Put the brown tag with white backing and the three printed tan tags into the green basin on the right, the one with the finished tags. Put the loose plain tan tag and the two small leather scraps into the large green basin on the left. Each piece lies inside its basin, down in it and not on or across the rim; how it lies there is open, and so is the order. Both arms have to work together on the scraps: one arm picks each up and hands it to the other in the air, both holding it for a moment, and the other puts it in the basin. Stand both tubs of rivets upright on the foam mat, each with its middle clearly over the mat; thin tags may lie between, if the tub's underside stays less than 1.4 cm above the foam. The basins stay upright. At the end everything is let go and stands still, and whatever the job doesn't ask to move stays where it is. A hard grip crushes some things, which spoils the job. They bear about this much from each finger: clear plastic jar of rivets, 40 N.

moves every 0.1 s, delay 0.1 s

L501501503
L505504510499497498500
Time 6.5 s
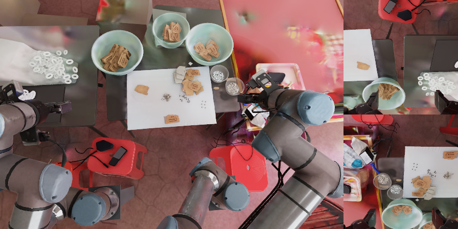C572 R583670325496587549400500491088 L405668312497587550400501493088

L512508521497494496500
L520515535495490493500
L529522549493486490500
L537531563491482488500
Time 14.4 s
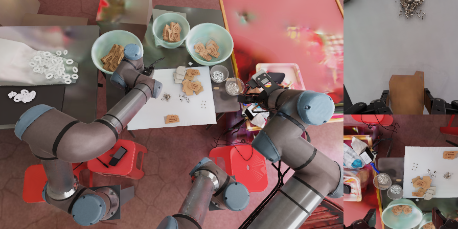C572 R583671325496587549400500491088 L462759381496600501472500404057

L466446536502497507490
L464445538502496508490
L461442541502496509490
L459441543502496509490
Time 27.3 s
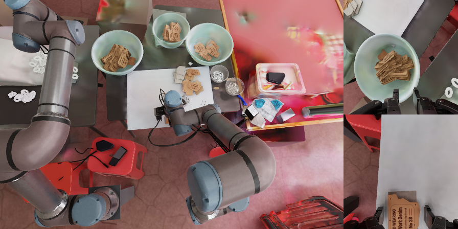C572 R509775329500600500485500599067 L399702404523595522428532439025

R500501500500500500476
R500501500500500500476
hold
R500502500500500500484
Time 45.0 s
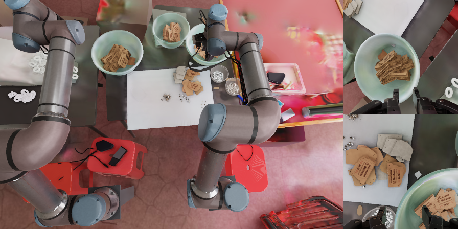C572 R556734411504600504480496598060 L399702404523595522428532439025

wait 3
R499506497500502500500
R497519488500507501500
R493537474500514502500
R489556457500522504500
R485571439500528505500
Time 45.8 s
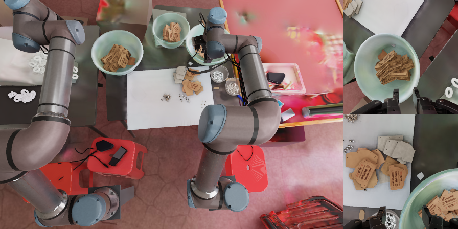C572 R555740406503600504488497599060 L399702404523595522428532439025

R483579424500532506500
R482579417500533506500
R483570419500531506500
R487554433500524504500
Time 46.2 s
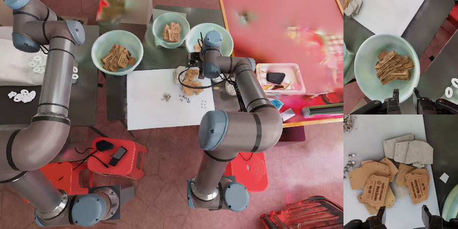C572 R551758389499600503514497599060 L399702404523595522428532439025

R491535453500516503500
R495520472500510502500
R497510485500505501500
R499504493
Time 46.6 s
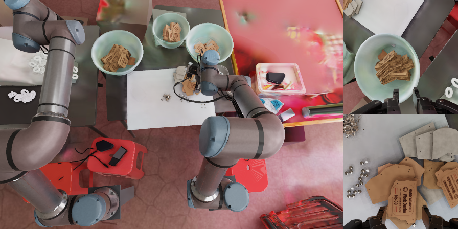C572 R549767378497600503527498596060 L399702404523595522428532439025

R500502497
hold
hold
hold
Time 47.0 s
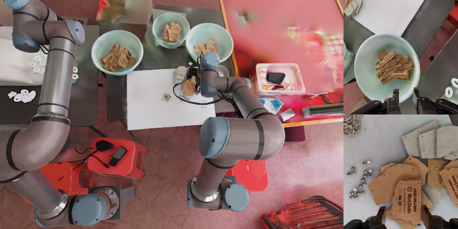C572 R549767377497600503528498596060 L399702404523595522428532439025

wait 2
R501503502
R501506504
R501509504
R500512504
R500513503
R500514502
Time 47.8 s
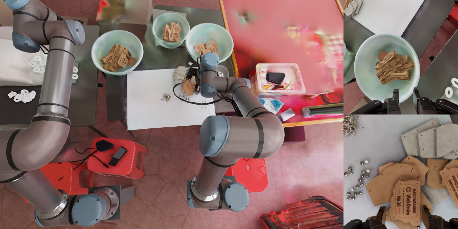C572 R549769378497600504528498596060 L399702404523595522428532439025

R500511501
R500509500
R500506499499500500482
R500504499499500500482
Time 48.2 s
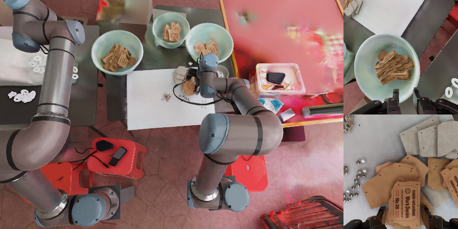C572 R549771378497600504528497596060 L399702404523595522428532439025

R500503500499500500482
R500502500
R500502500500500500490
R500502500500500500490
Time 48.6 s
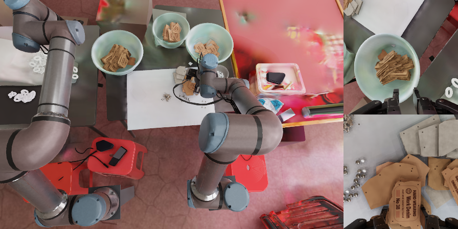C572 R549772378497600503528498596051 L399702404523595522428532439025

R501486501500500500490
R501471502
R505455516500494499490
R509443531501489498490
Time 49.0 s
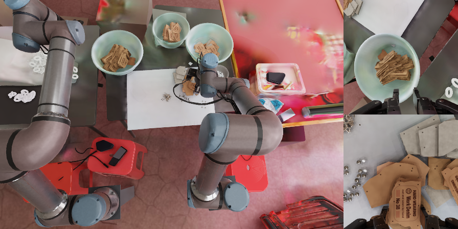C572 R549769378497600503528498596051 L399702404523595522428532439025

R513441547501482497490
R517442558501478496490
R518444566501475496490
R520447570500474496490
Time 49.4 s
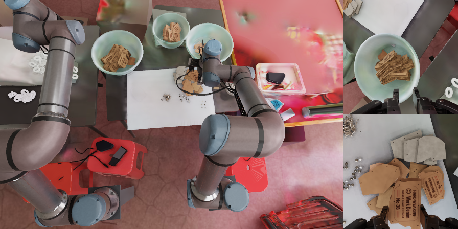C572 R552755390499600503513497599051 L399702404523595522428532439025

R519449570500474496490
R519451569500474496490
R516460557500479497490
R513468545501483497490
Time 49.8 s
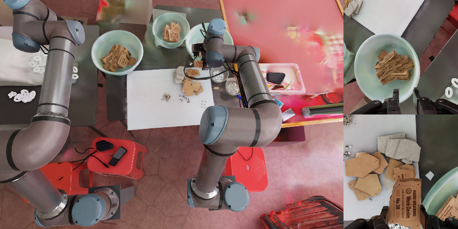C572 R557744407501600503492497600051 L399702404523595522428532439025

R508479529501489498490
R505487518501493499490
R503493509500496500490
R501496505
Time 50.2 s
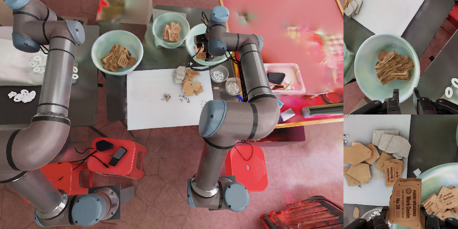C572 R559739413502600503483497598051 L399702404523595522428532439025

R501497502
R500498501
hold
hold
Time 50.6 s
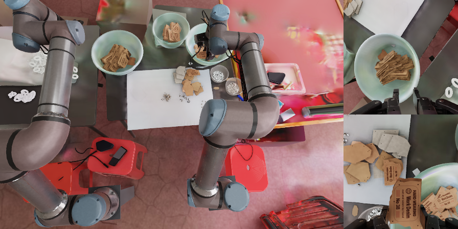C572 R559738414502600503482497598051 L399702404523595522428532439025

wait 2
R501503507501498499490
R505513524501492498490
R511528547501484497490
R517547570501475496490
R521564587501468495490
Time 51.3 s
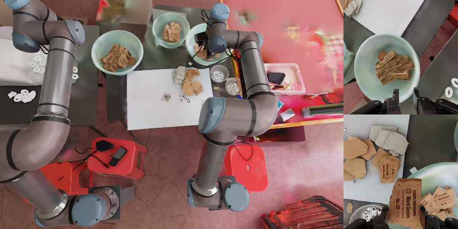C572 R560742421503600504473497596051 L399702404523595522428532439025

R525579593501464494490
R525586589500463494490
R523583576500466494490
R518569557500473495490
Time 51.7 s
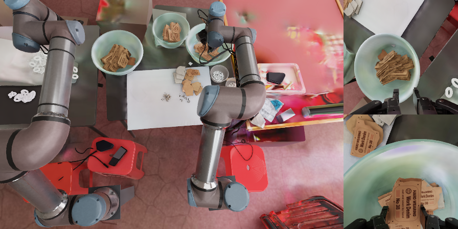C572 R566760443506600506446498584051 L399702404523595522428532439025

R512548536500482497490
R507529520500489498490
R504516510500494499490
R502508505500497499490
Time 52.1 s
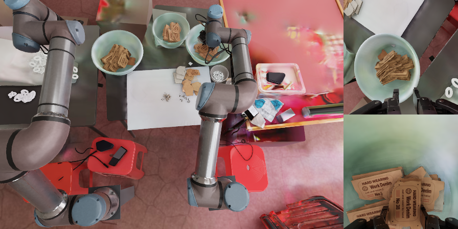C572 R569771451508599507434500575051 L399702404523595522428532439025

R501504503
R501502502
hold
hold
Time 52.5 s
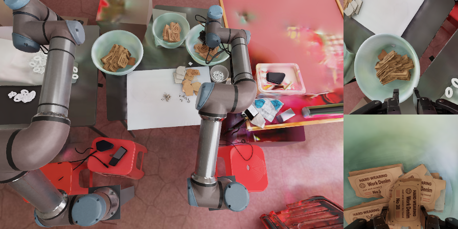C572 R569772452508599507433500575051 L399702404523595522428532439025

hold
hold
hold
R499500499500500500514
R499499499500500500509
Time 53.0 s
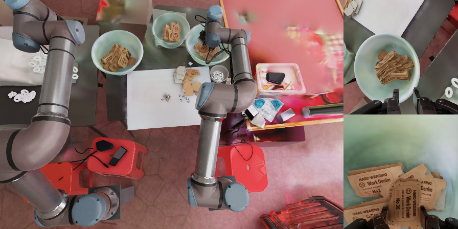C572 R569772452508599507433500574051 L399702404523595522428532439025

R499499499500500500509
R500499499500500500509
R499483499500500500508
R498469498
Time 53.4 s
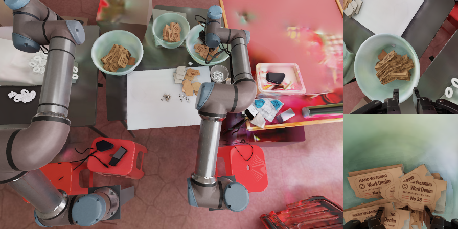C572 R569772452508599507433500575060 L399702404523595522428532439025

R490455486501502498500
R481444475502504496500
R472442462503507493500
R464445451504508491500
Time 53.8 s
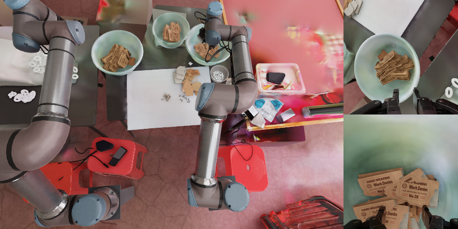C572 R566761448510599508435501576061 L399702404523595522428532439025

R460447446505509490500
R457449442505510489500
R456450440506510489500
R456450439506510488500
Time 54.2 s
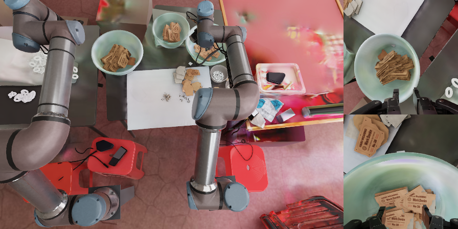C572 R556749435520597510441503581061 L399702404523595522428532439025

R456450439506510488500
R456450439506510488500
R455450439505510489500
R455450438505510489500
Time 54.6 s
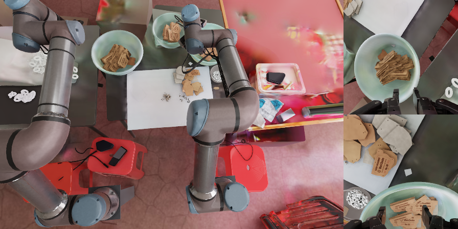C572 R546736420530594513449505586061 L399702404523595522428532439025

R458453442505510489500
R461456445505509490500
R470466457504507492500
R478475468503505494500
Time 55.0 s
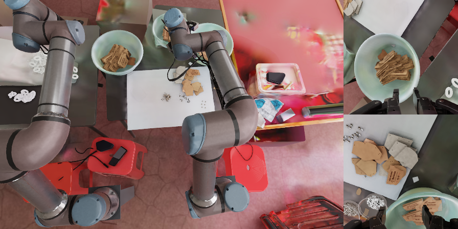C572 R536725407539591514456505590061 L399702404523595522428532439025

R486485480501503496500
R492491489501502498500
R496496495
R498498498
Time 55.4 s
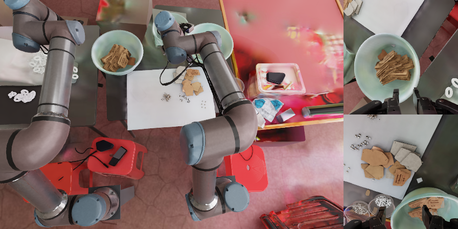C572 R532722402543589514459505591061 L399702404523595522428532439025

hold
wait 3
R504515504500502498500
R513551510502506494500
R525597515504512488500
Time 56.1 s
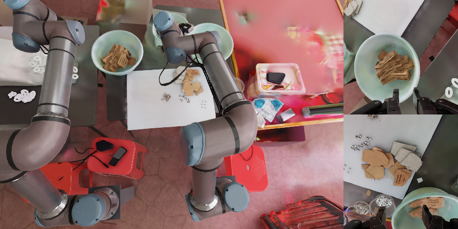C572 R533723402544589514460505591061 L399702404523595522428532439025

R536636514507516483500
R532617510506514485500
R534620502507513484500
R529598497506511487500
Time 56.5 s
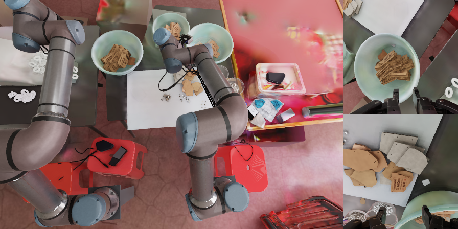C572 R540751406556582512471505596061 L399702404523595522428532439025

R522571495505507491500
R514546496503505494500
R508526497502502497500
R504514498
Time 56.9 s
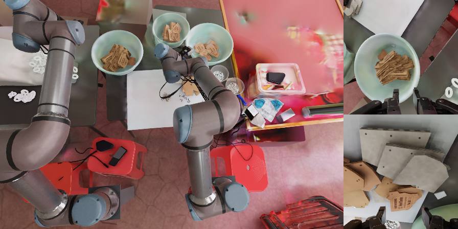C572 R545767405562577512477503597061 L399702404523595522428532439025

R502507499
R502504500
R501503500
hold
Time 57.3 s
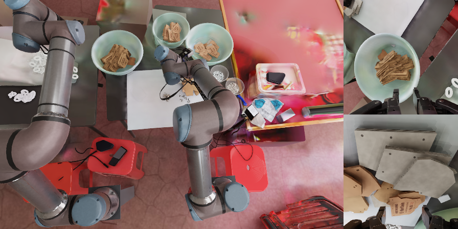C572 R545768404563577512478503597061 L399702404523595522428532439025

hold
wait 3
R503500501
R506501503
R509504503
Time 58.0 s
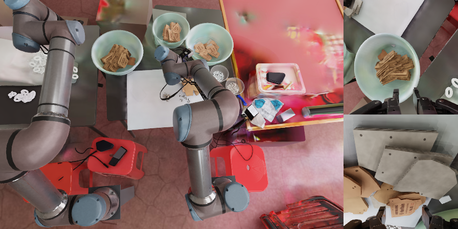C572 R546769405563577512478503597061 L399702404523595522428532439025

R510507503
R510510503
R510511502
R510512502
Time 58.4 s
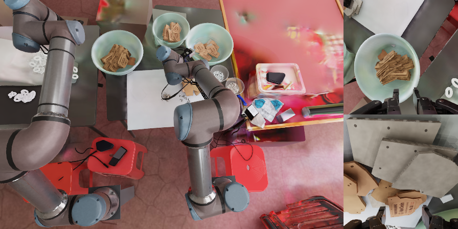C572 R548770405563577512478503597061 L399702404523595522428532439025

R510512502
R508510501
R505507501
R503505500500500500478
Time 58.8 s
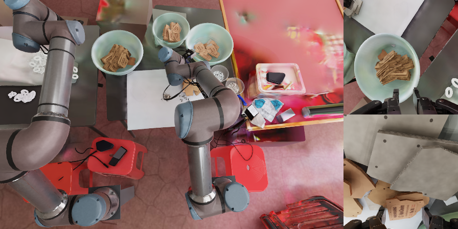C572 R550773406563577512478503597061 L399702404523595522428532439025

R502503500500501500478
R501502500500501500478
hold
R500502499500500500486
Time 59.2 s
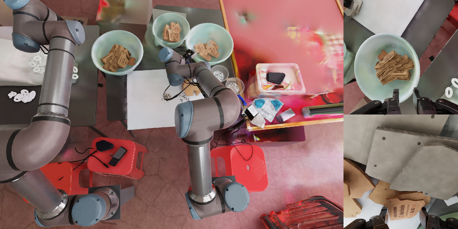C572 R551773406563577512478502597049 L399702404523595522428532439025

R500502499499500500490
R491490498499500500490
R483477496500500500490
R480456499499497501490
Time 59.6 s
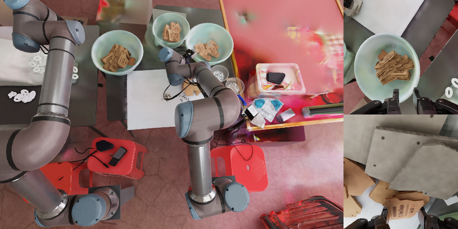C572 R550773406563577512478503598049 L399702404523595522428532439025

R479436502500495502490
R487422508500492503490
R494414511499489504490
R499412513499488505490
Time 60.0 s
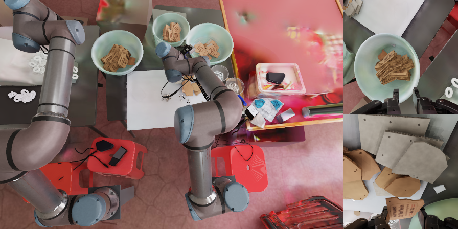C572 R546758406561578514473503596049 L399702404523595522428532439025

R503411514499488505490
R504425512499490504490
R504438509499491504490
R503458506499494503490
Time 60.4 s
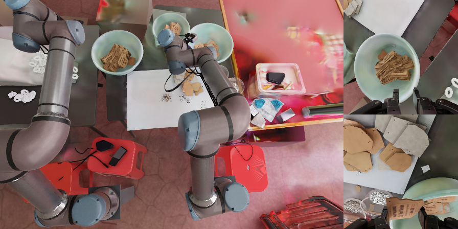C572 R546739410557580519464503593049 L399702404523595522428532439025

R502473504500496502490
R501484502
R500491501
R500494501
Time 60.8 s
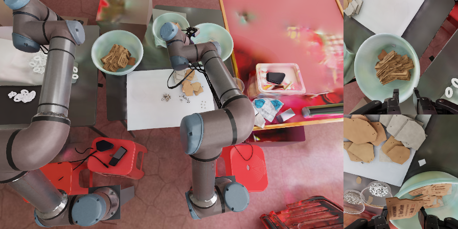C572 R547733410555581520461503592049 L399702404523595522428532439025

R500496501
R500497501
R500498501
hold
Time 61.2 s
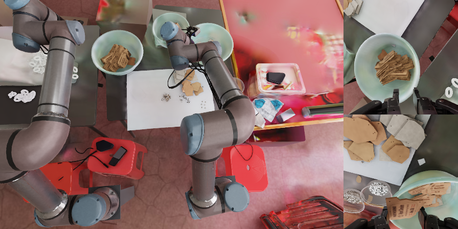C572 R547732410554581520461503592049 L399702404523595522428532439025

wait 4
R502506507499499500490
R507519526498496502490
R517540553496492505490
R529563581495487507490
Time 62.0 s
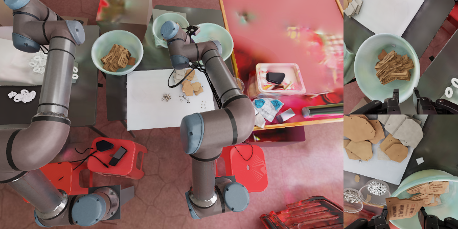C572 R548734414553582521459503591049 L399702404523595522428532439025

R542582602495482509490
R536570584496484508490
R545578588497482508490
R549580584499481507490
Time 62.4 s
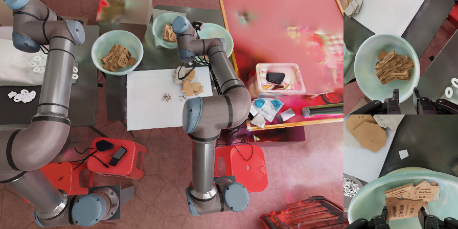C572 R556751436544586524448503585049 L399702404523595522428532439025

R551579579500481506490
R545568564500484504490
R532548543500489503490
R520531525500493501490
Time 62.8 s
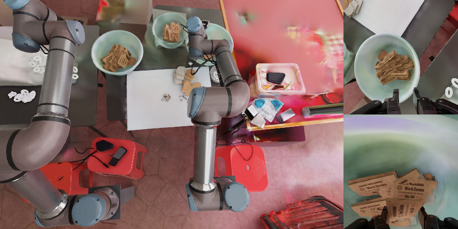C572 R567768454536588530436500577049 L399702404523595522428532439025

R511517513500496501490
R505510506
R503506502
R501504501
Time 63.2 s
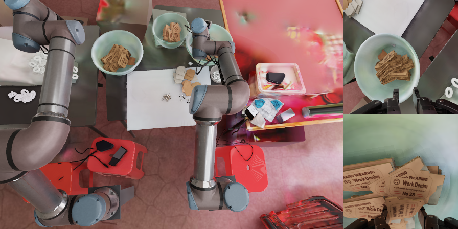C572 R570772457535588531433500575049 L399702404523595522428532439025

R500503500
hold
hold
hold
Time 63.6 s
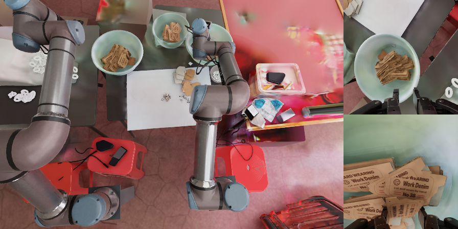C572 R570772457534589531433500574049 L399702404523595522428532439025

hold
hold
R500499499500501500514
R500499499500501500511
R500499499500500500511
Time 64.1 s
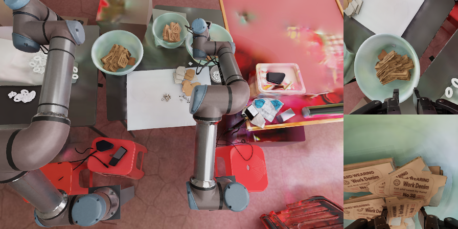C572 R570773457535589531433500575049 L399702404523595522428532439025

R500499500500500500511
R500485499500500500509
R501471498
R504457484497495499500
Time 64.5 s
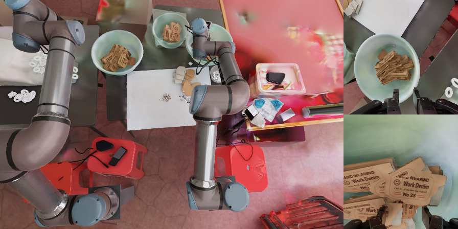C572 R570771457535589531434500575060 L399702404523595522428532439025

R508447472495491499500
R512445456491485498500
R517447444489481498500
R518449436487478498500
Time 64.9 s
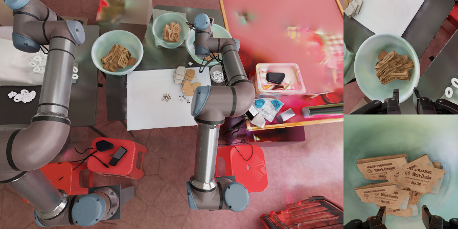C572 R572758450533590529428504569060 L399702404523595522428532439025

R520452432486477498500
R520453430486476498473
R520454429486476498473
R519456431486477498473
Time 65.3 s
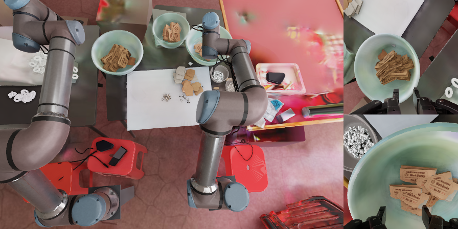C572 R577746434530592525416513553060 L399702404523595522428532439025

R519457433487477498490
R515466446489482498481
R512473458492486499500
R508483473495491499500
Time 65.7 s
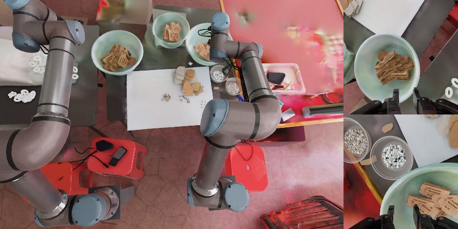C572 R581737419527594520409519536033 L399702404523595522428532439025

R505490484497494500500
R503495491498497500500
R502498496
R501500498
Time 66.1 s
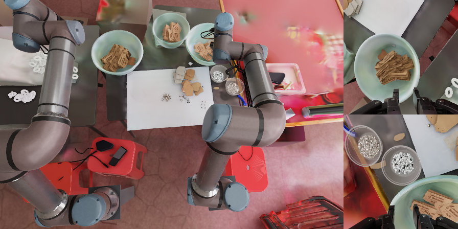C572 R582734415527594519407520531032 L399702404523595522428532439025

hold
hold
R502504496499498500500
R508515483496493499500
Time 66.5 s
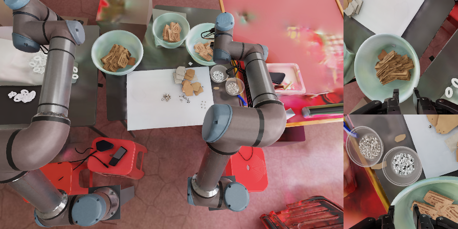C572 R582734415527595519407520531032 L399702404523595522428532439025

R515530465492487498500
R522546445488479497500
R527558426484473496500
R527565412482469496500
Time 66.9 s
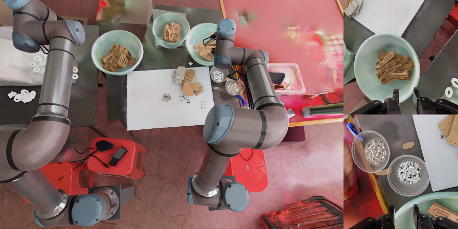C572 R586742405526595515404524517032 L399702404523595522428532439025

R525565406482468497500
R520558411483471498500
R515545428487477499500
R509530451491485500500
